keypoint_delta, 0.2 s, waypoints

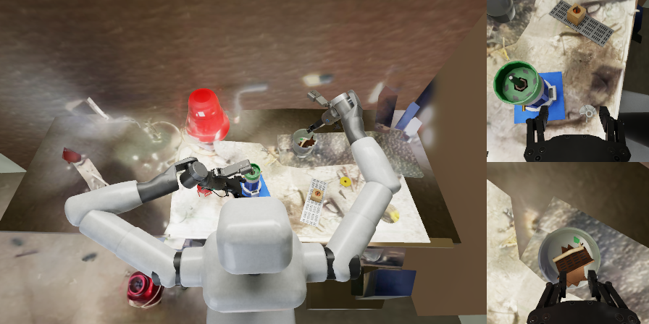R 312 954 755, -20 93 31, 85 0 53, 29. L 3 926 434, 65 74 15, 23 -1 -97, 71. Camera 1135, -1 86 52, 100 1 0

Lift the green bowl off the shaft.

R500500500497500497504500502 L494485530505498503499496511
